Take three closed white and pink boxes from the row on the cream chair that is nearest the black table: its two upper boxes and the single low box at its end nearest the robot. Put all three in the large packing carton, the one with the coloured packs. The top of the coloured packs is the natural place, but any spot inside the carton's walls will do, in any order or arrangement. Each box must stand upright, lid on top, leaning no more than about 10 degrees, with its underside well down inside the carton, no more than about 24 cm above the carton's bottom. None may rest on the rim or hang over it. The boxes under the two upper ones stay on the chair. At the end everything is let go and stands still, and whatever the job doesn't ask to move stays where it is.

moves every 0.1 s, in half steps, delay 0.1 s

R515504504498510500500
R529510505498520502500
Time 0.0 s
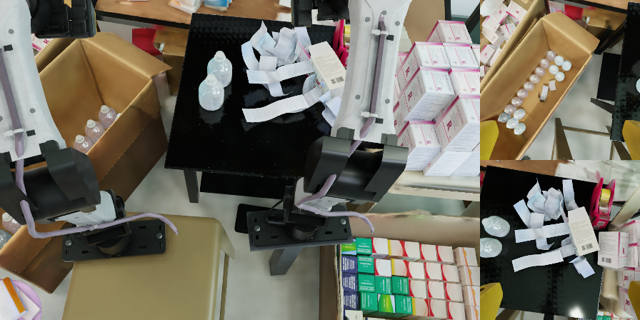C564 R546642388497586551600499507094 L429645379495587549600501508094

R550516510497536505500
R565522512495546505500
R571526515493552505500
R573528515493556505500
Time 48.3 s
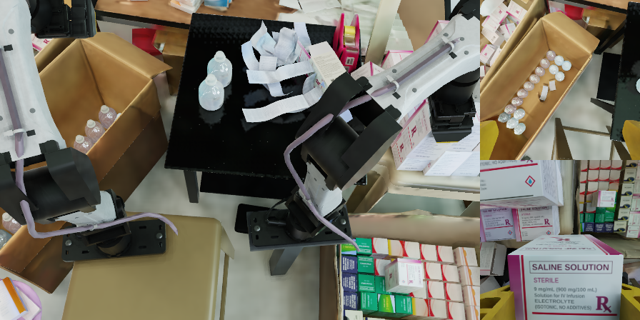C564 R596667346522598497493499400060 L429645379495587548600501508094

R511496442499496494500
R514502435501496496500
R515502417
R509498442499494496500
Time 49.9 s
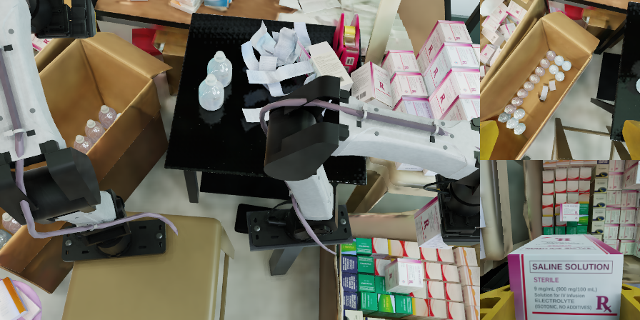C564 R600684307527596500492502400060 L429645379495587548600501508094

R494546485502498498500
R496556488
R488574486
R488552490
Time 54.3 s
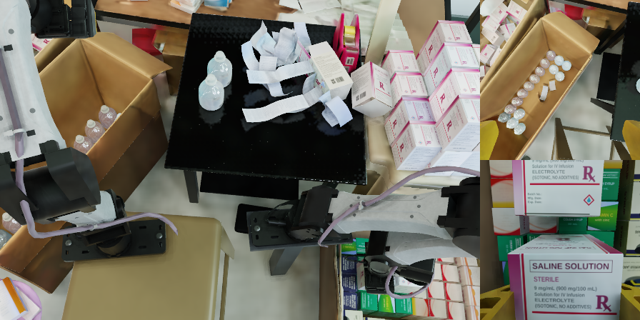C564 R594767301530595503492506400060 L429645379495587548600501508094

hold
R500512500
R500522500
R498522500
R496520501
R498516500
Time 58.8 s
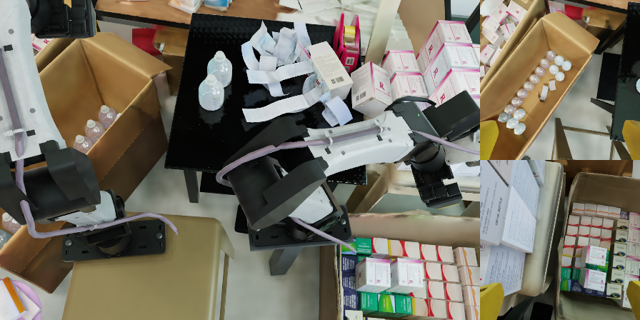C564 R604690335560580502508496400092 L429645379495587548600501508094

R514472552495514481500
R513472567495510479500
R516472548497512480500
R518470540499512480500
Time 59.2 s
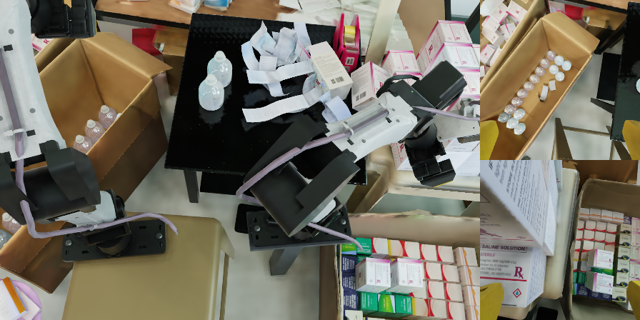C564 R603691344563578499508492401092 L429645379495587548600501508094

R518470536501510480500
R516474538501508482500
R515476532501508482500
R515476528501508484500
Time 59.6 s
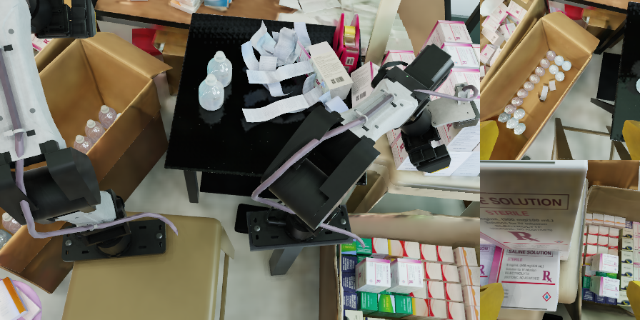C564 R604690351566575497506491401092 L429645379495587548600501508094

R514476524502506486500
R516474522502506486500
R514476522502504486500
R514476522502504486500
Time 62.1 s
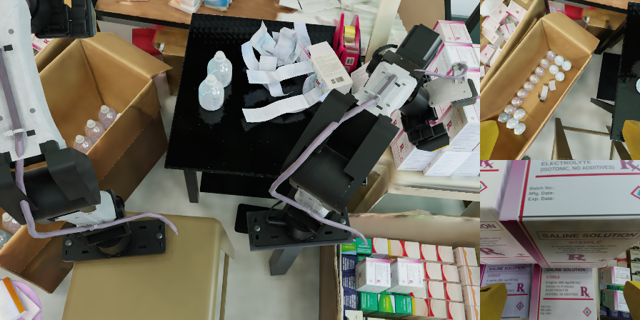C564 R606687359573568497502493400087 L429645379495587548600501508094

R488538490495500505500
R486540488493500505500
R488540486493500505500
R490540485493500505500
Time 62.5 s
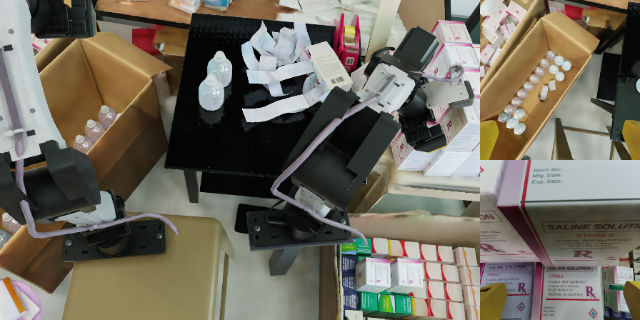C564 R606690360573568497503494400087 L429645379495587548600501508094

R490538485493500505500
R489538483493500505500
R489538483493500505500
R489538483493500505500
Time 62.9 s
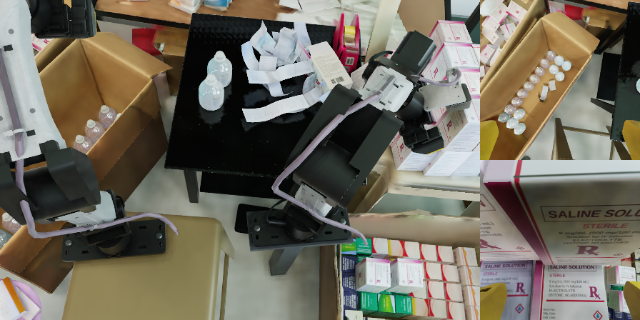C564 R606692360574568498503494400087 L429645379495587548600501508094

R489540483493500505500
R489538483493500505500
R489538483493500505500
R489536483493500505500
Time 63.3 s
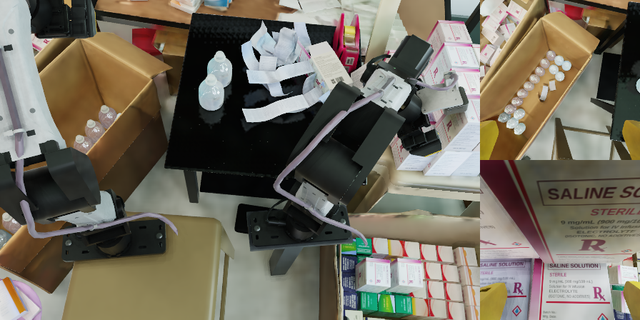C564 R606695360574568498502494400087 L429645379495587548600501508094

R489534483493500505500
R489534483493500505500
R489534483493500505500
R487534482493500505500
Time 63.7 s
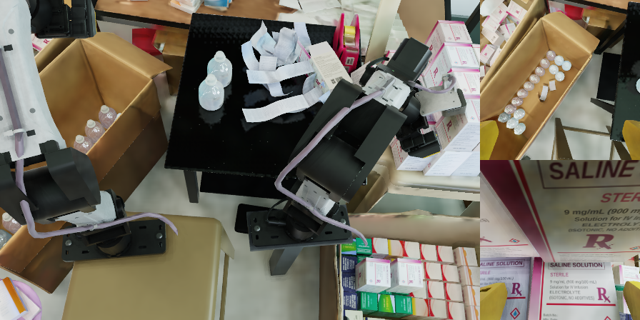C564 R606697360574568498502494400087 L429645379495587548600501508094

R487530482493500505500
R489526483493500505500
R489524483493500505500
R489522483493500505500
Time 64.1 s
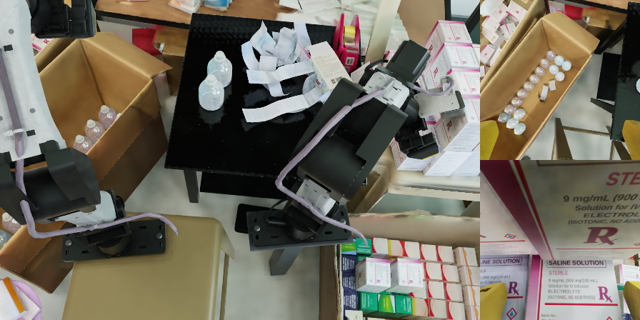C564 R606698360573568497502493400087 L429645379495587548600501508094

R492518487494500503500
R493514491
R500500500500500500500
R500500500
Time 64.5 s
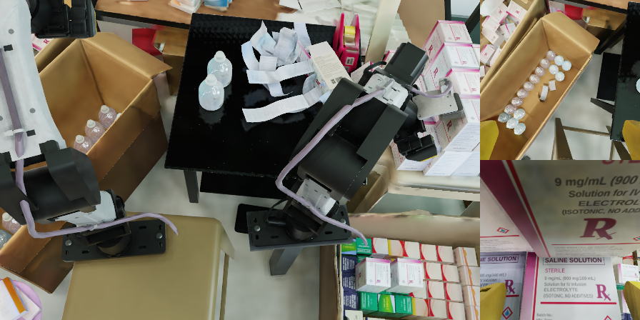C564 R605699359574568497502493400087 L429645379495587548600501508094

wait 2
R500500500500500500494
R500500500500500500494
R500500500500500500488
R500500500500500500488
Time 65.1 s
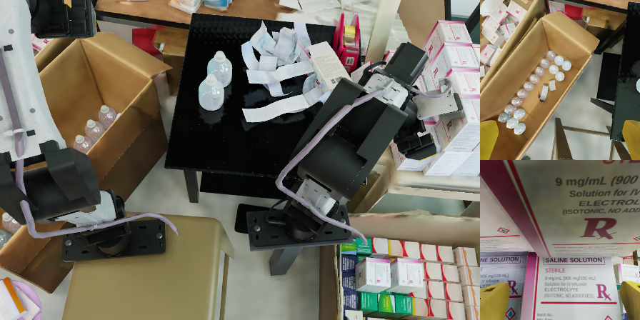C564 R605699359574568497502493400077 L429645379495587548600501508094

R500500498500500500488
R500500500500500500488
R500502500500500502488
R498502502500498502488
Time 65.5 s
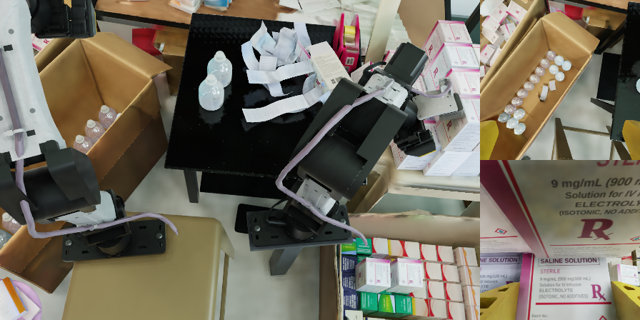C564 R606699359574567496501493400063 L429645379495587548600501508094

R498502502500498502488
R498502502500498502488
R498502502500500502488
R498502502500500502494
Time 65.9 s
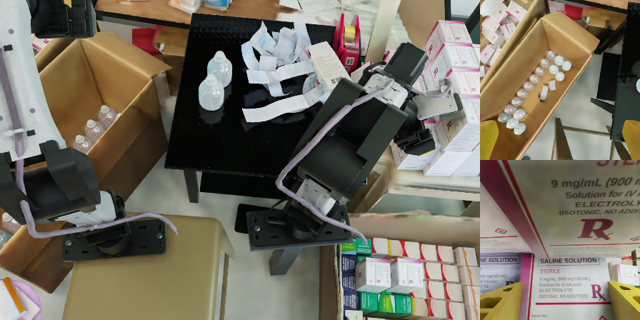C564 R606699359574567496501493400059 L429645379495587548600501508094

R500502502500500502494
R498502502500498502494
R500500502500498502504
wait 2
R495498497
R492494489
R490494485
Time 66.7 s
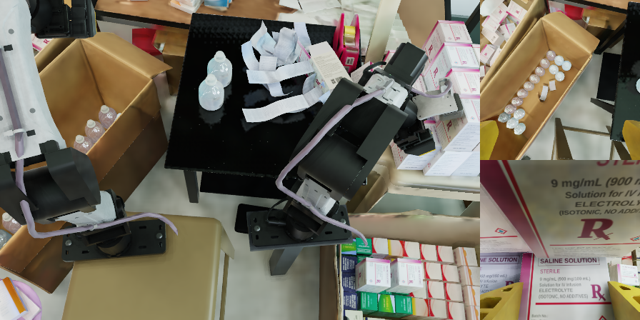C564 R605699359574567496502493400059 L429645379495587548600501508094

R489494481
R491496481
R493496479
R494496475
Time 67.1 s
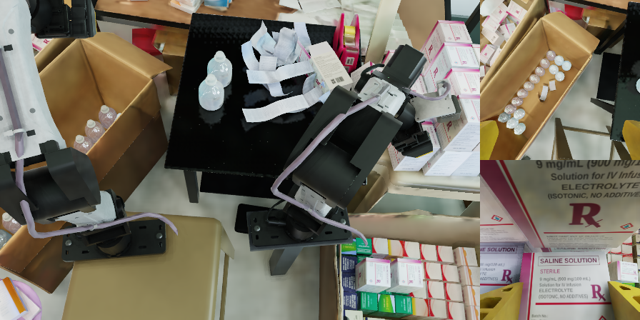C564 R603698358573569498504494400059 L429645379495587548600501508094

R494496475
R499496478
R501496482499504496500
R503496483499506496500
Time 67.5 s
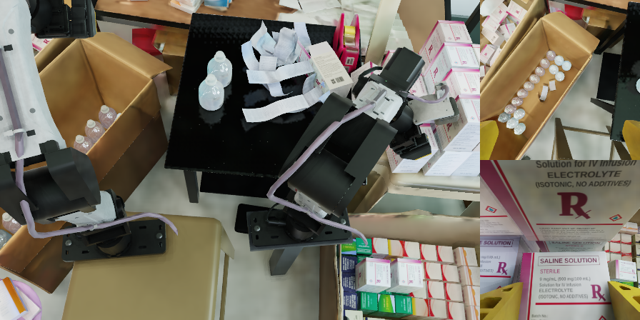C564 R602698357573569499505494400059 L429645379495587548600501508094

R503496483497506496500
R503496483497506496500
R504496485499506496500
R504496485499506496500
R504496487497504496500
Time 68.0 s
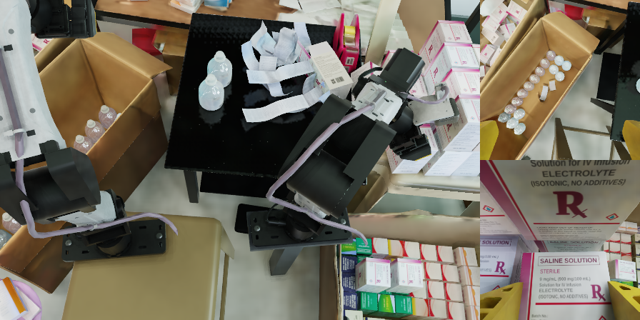C564 R602698356573569499504494400059 L429645379495587548600501508094

R503498491
R503498493
R503498493
R503498495
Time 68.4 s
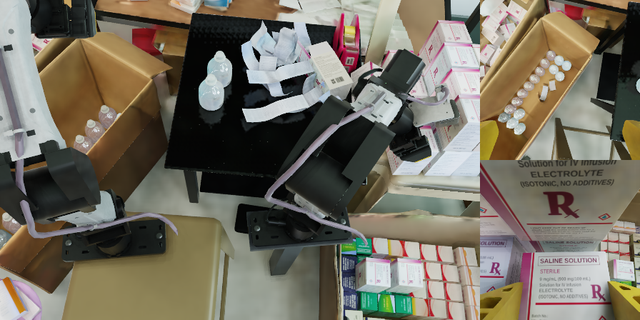C564 R602698355573568498504493400059 L429645379495587548600501508094

R501498496
hold
hold
hold
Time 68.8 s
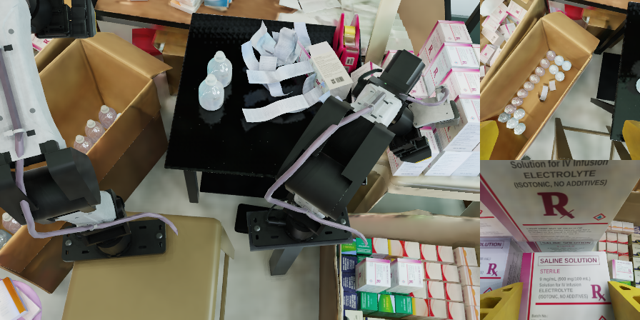C564 R602698355573568497503493400059 L429645379495587548600501508094

hold
hold
R502498502500500500514
R500498502500500500509
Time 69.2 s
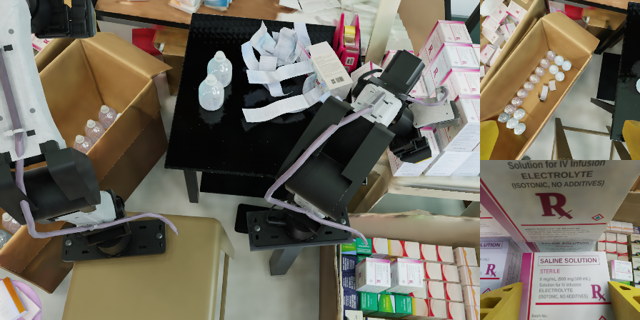C564 R602698354574568497502493400061 L429645379495587548600501508094

hold
R499498508
R500498510
R500498510
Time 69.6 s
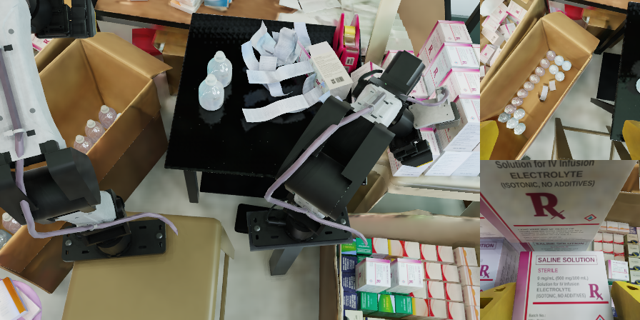C564 R602698353574568495502491400069 L429645379495587548600501508094

R499498508
R499504508
R497508507
R495514505
R494518501
R494516499
R496512501
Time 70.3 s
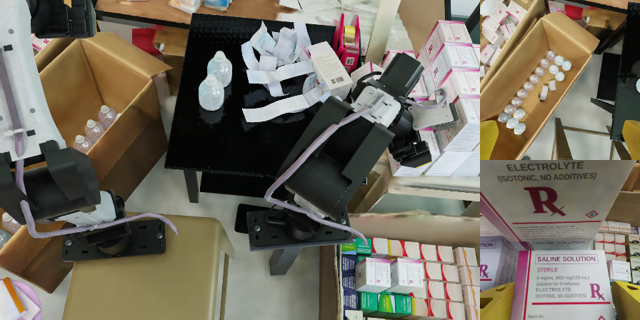C564 R602699353574567496502492400069 L429645379495587548600501508094

R496508503
R497508505
R497506505502498502494
R496508503502498502494
R496506503500500502488
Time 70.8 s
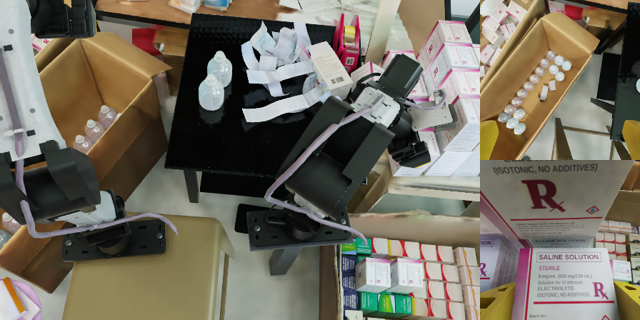C564 R602699353574567496502492400065 L429645379495587548600501508094

R496506501500500502488
R496506501500500502488
R496506501500500502488
R496506501500500502488
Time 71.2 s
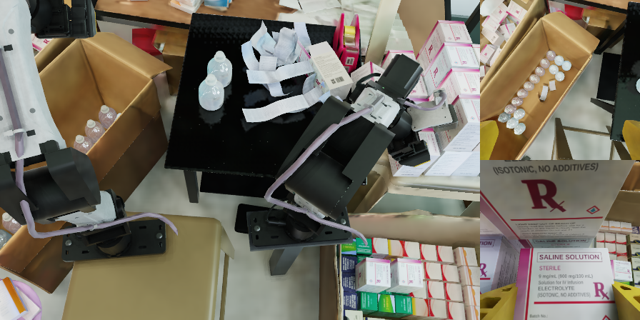C564 R602700353574567496502493400060 L429645379495587548600501508094

R496504501500500502494
R498504500500500502494
R498504500500500502494
R498504500500500502504
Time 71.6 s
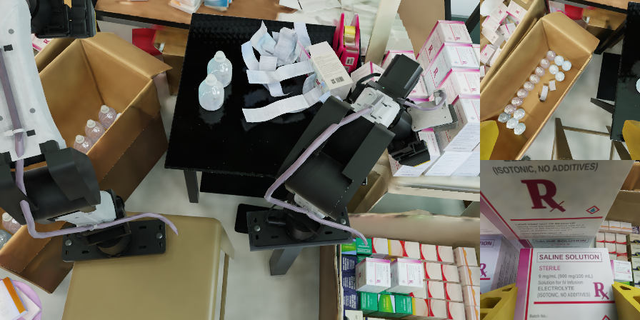C564 R602700353574567496501493400060 L429645379495587548600501508094

R498504500
R498504500
R498504500
R498504500
R498504500
R498504500
R491476497
R487448494
R493428469
R509412454509500493500
R525418439512502486500
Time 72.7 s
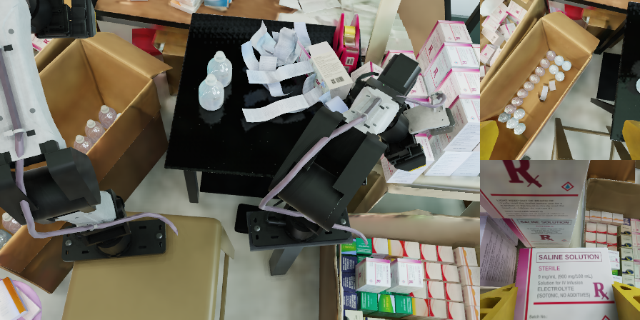C564 R598697349569572494502489401060 L429645379495587548600501508094

R531434430508500485500
R530456420502498488500
R521472444498494490500
R520472446496492490500
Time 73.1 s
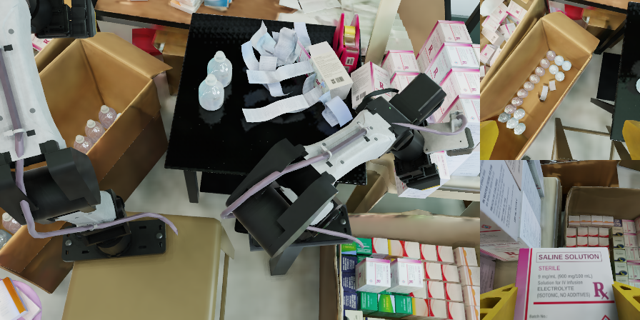C564 R601692336571570494497495400060 L429645379495587548600501508094

R523472438498492490500
R526470421498496488500
R522470448498492488500
R527478453496488488500
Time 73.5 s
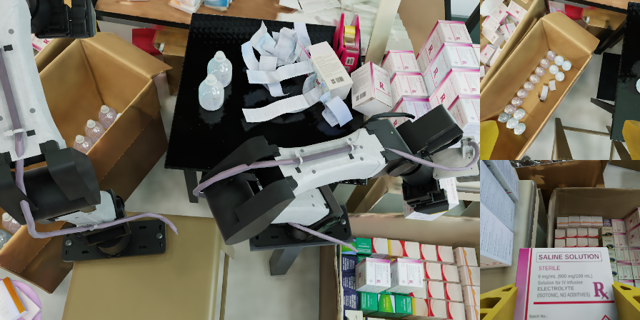C564 R603692323570571493494496400060 L429645379495587548600501508094

R536482446498488488500
R542486431496492488500
R531486455494488491500
R539496465494486491500
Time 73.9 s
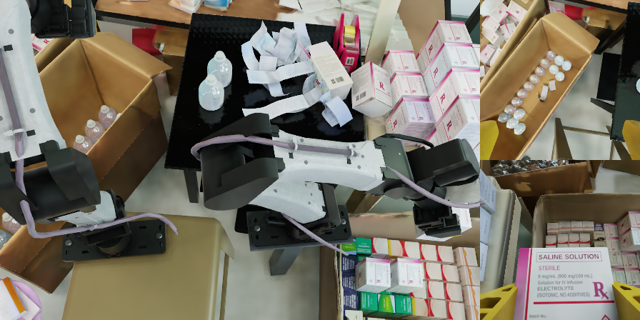C564 R607693314572569492492497400060 L429645379495587548600501508094

R551504464496488488500
R561508450496494488500
R541504465495494493500
R547506474495494493500
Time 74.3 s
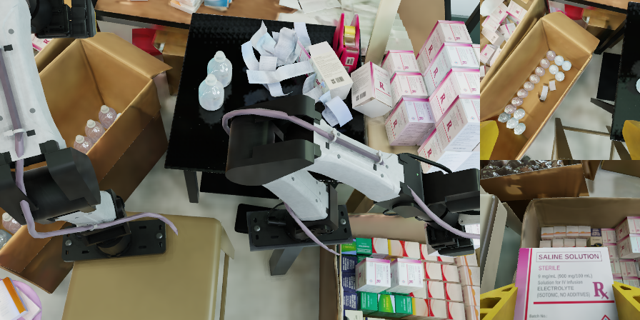C564 R614699307572569494493498400060 L429645379495587548600501508094

R561508476496494488500
R572520468496498488500
R554508473494498491500
R557504477494498491500
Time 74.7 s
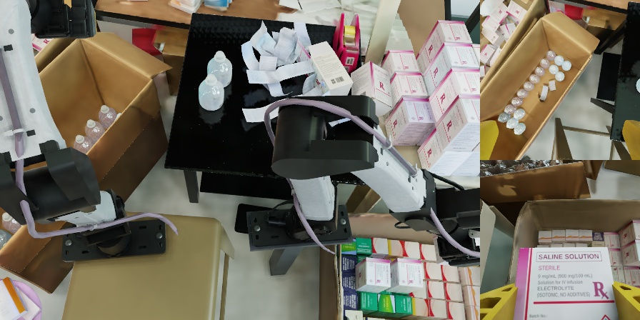C564 R622708304571570495494499400060 L429645379495587548600501508094

R573500476494500485500
R589508472496502485500
R573492474494502487500
R575494474494502485500
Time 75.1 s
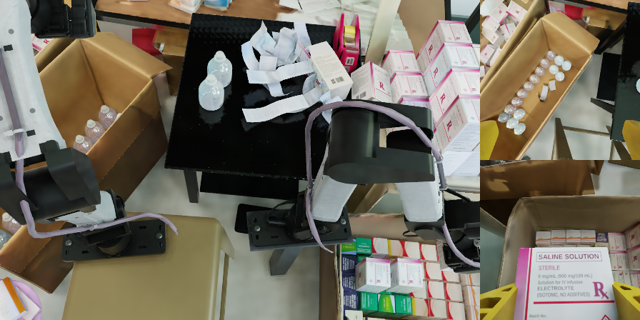C564 R628716303570571496495499400060 L429645379495587548600501508094

R582498471495502481500
R590514469495504483500
R569502473496504486500
R561508474496504486500
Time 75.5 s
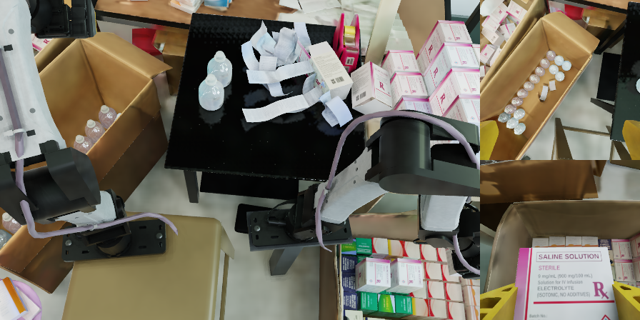C564 R636725302571571496494500400060 L429645379495587548600501508094

R563514474495504483500
R565534474496504485500
R549520476496504488500
R543522477494502489500
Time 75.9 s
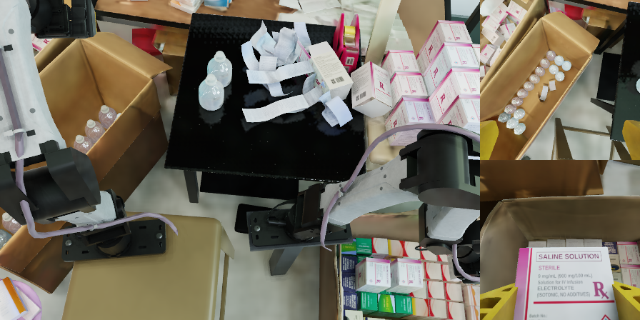C564 R640734301571570495494500400060 L429645379495587548600501508094

R545524477494502485500
R543544477494502485500
R531530479494502489500
R531530479494502489500
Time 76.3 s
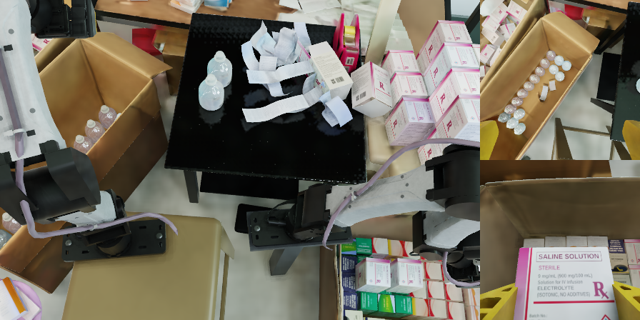C564 R640747301571570495494500400060 L429645379495587548600501508094

R539530478494502485500
R539544478494502487500
R529534479494502491500
R531522479494502489500
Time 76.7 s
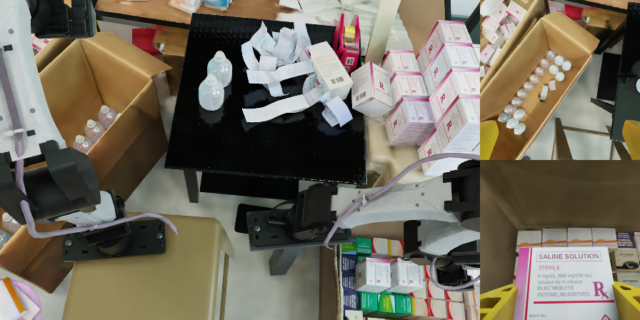C564 R640757301571570495494500400060 L429645379495587548600501508094

R539510478494502485500
R541510477494502487500
R535510478494502489500
R535502478494502487500
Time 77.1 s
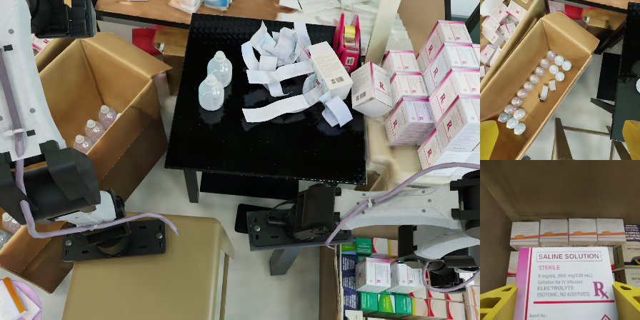C564 R641763301572570495494500400060 L429645379495587548600501508094

R537494478494502487500
R535492478494502487500
R537490478494502487500
R535492478494502487500
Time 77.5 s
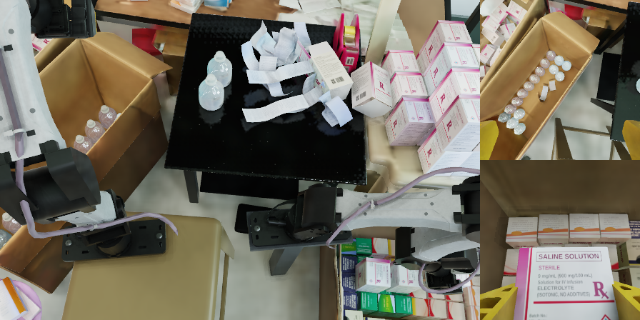C564 R641767301572569495494500400060 L429645379495587548600501508094

R535492478494502487500
R535488478494502487500
R535482478494502487500
R535476478494502487500
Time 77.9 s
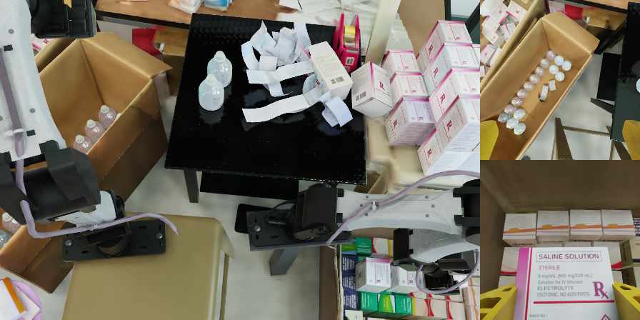C564 R641769301572569495494500400060 L429645379495587548600501508094

R537474478494502487500
R537474478494502487500
R537474478494502487500
R527478481494502489500
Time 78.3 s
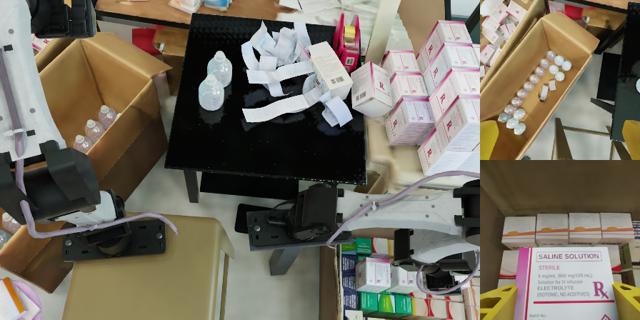C564 R643768300574567494493499400060 L429645379495587548600501508094

R516484487497500494500
R511490494
R510490496
R508492499
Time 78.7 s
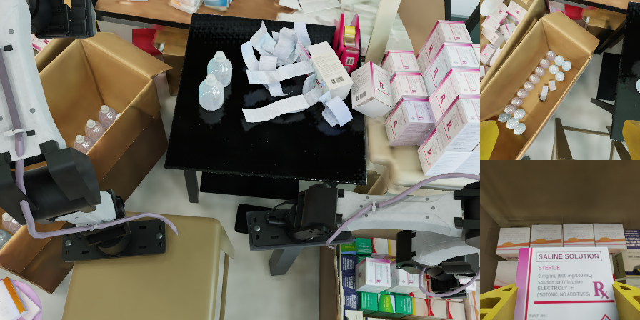C564 R644767298575566493492498400060 L429645379495587548600501508094

R506492499
R506492499
R506490499
R506490499
